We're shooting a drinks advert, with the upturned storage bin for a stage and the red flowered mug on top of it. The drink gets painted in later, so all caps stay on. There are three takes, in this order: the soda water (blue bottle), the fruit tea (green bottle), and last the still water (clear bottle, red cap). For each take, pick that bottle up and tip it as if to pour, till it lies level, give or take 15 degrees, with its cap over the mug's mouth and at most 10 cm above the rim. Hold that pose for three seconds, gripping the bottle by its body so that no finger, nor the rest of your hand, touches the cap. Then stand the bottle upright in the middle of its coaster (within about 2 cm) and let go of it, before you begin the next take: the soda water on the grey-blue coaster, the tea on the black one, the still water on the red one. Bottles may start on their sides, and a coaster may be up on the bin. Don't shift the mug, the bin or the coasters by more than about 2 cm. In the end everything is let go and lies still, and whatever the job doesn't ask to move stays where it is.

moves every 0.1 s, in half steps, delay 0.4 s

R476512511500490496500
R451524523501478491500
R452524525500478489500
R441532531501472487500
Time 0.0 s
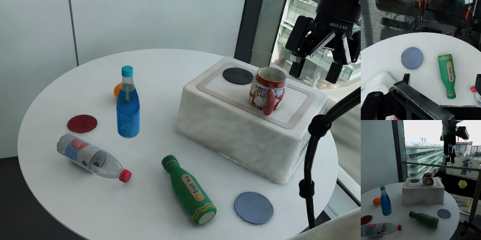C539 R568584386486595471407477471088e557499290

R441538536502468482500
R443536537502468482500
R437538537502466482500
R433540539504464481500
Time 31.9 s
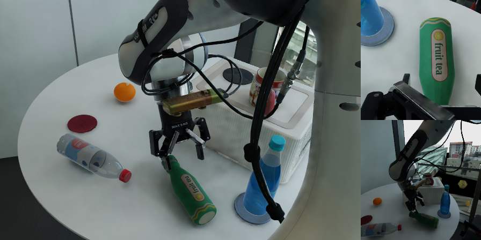C539 R516655396526585454412501452088e537522342

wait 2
R509524486
R515548473
R517550472
R521556466
R525552469
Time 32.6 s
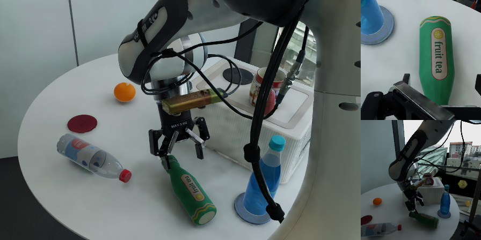C539 R516655396526585454412501452088e537522343

R525546471
R523534476
R522528479
R521524483
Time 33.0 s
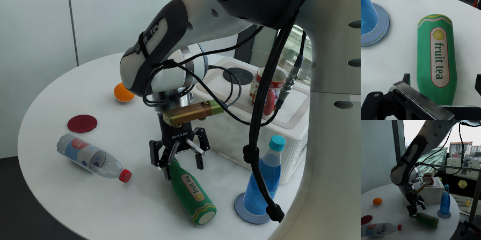C539 R516662393525584452412499452088e537524345

R521522483
R520518486
R521518488
R521518488
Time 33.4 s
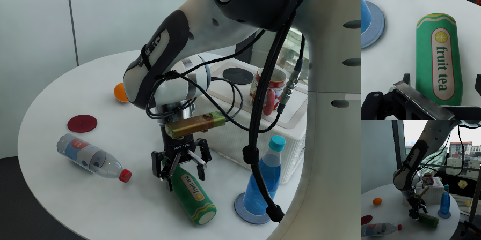C539 R518668390525584452412499452088e537525346

R520516490
R520516490503496497500
R520514490503496497500
R519510493505496496500
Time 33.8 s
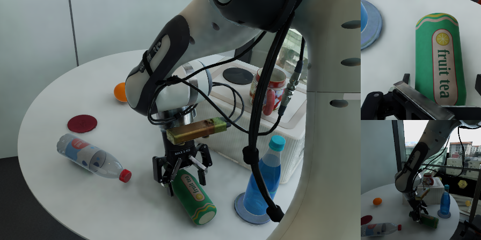C539 R518670388524584452412498453088e537526346

R519508495505496496500
R518504495505496496500
R518502495505496496500
R518502497505496496500
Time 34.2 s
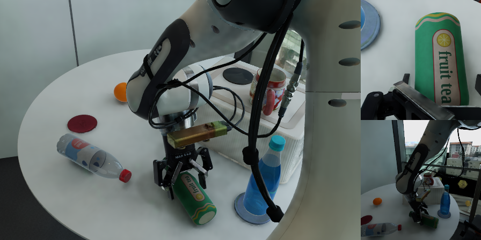C539 R519672387524584451412498453088e537526347

R518502497505496496500
R516500496
R511498496
R506494498
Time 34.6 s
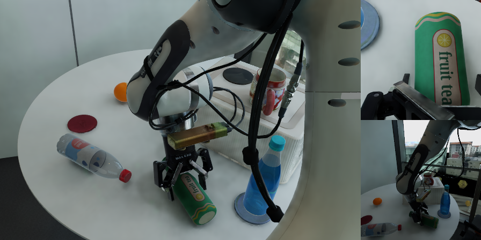C539 R519673387524584452412498453088e537526347

R504492499
R502492499
R500494500
hold
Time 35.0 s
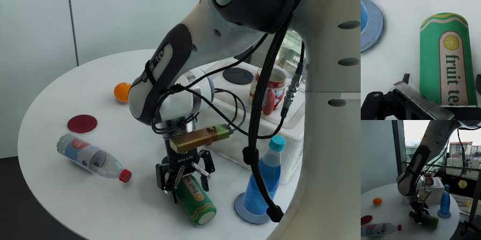C539 R521674386526584453413500451088e537526347

hold
hold
hold
R498502501500500500460
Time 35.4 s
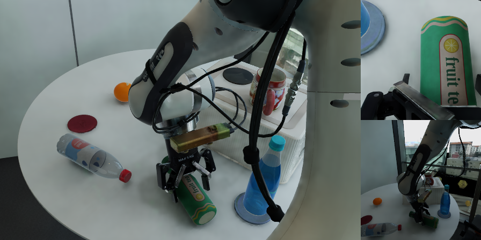C539 R521673386526585454413500451088e537525346

R498502501500500500460
R498502501500500500460
R498502501500500500460
R498502501500500500460
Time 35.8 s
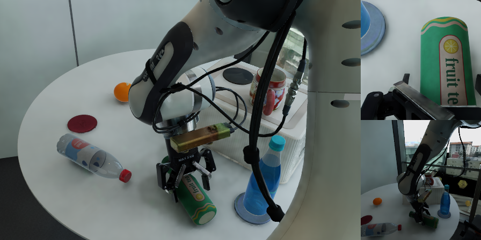C539 R521673386526585454413501451087e537525346

R498502501500500500460
R498502501500500500460
R498502501500500500460
hold
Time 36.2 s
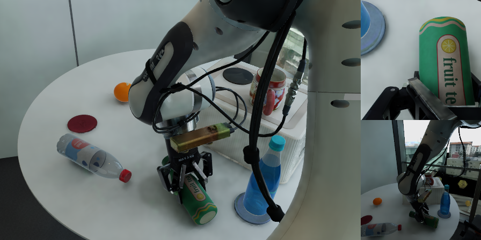C539 R521673386526585454413501451063e537525346

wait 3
R498482501
R498462501
R501424508500508500490
R504388516500516500490
R510354526498532501490
R514336535496546501490
R518332542495554504490
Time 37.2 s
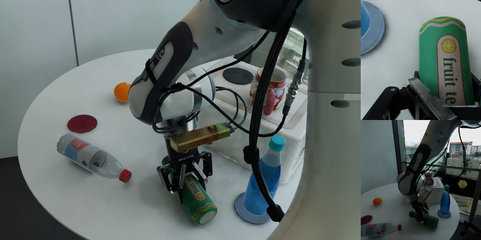C539 R521672387526585454413501451063e538524345

R518338547495558504490
R517346545493560505490
R513352544493560505490
R508354544494558507490
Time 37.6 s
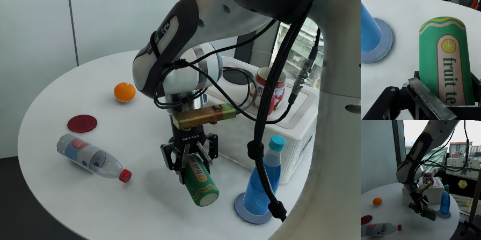C539 R522657392521586453407503464063e540519340

R509356546494558507490
R509356546494558507490
R512356547494558507490
R514360546495558508490
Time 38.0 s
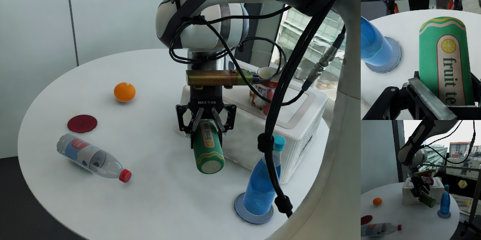C539 R527638400506586450400503493063e544514335

R518364547495558508490
R522382547495558508490
R527398548495558508490
R529422549495556510490
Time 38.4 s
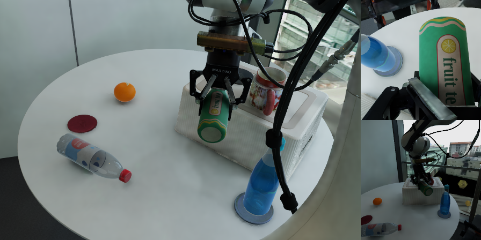C539 R530621408492587451403503522063e547512332

R527440548494552511490
R517454534494538511490
R513464534494534511490
R508470531495530510490
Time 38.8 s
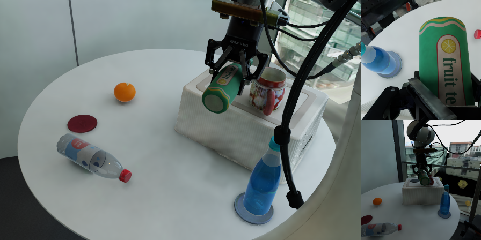C539 R535609416478587456413503550063e550512331

R504474533495528510490
R506474532497524510490
R500476528499516509490
R499476526499514509490
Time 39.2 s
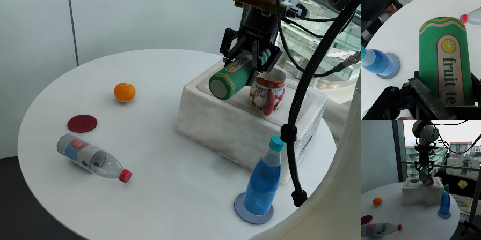C539 R540605421468587462426502567063e553512332

R497478527499514509490
R499478530502516510490
R500478528502514510490
R500478528502514510490
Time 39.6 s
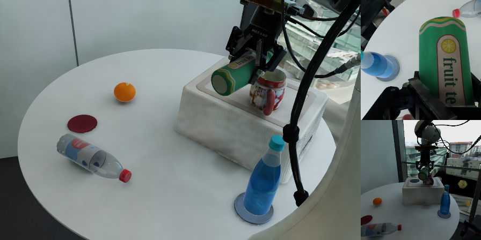C539 R543605423464586464433503574063e554513333

R499478526502512510490
R496478523502510510490
R495478519502506510490
R491476516501504508490
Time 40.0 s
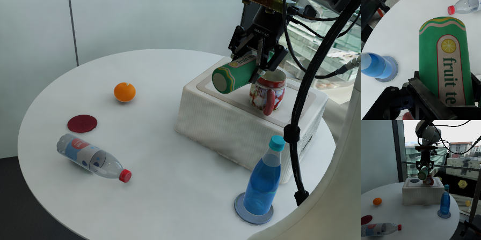C539 R544605425462586466438503578063e555513333

R491476516501502508490
R491476516502502510490
R491476514502502510490
R492478512501502508490
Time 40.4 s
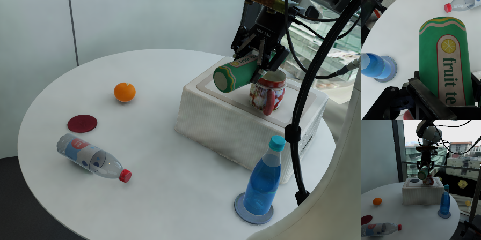C539 R545606426461586468441503581063e555513334

R495484504
R497490497
R496494495
R498498494
